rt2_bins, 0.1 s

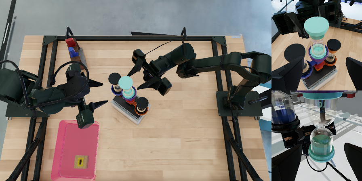R 8 -3 320, -58 78 25, -80 -60 5, 54. L -49 101 358, 26 -79 -56, -95 -31 0, 55. Camera -226 -8 932, 31 0 -95, 0 -100 -1

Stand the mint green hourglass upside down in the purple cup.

0 130 125 127 128 128 128 80 128 128 128 128 128 128 79
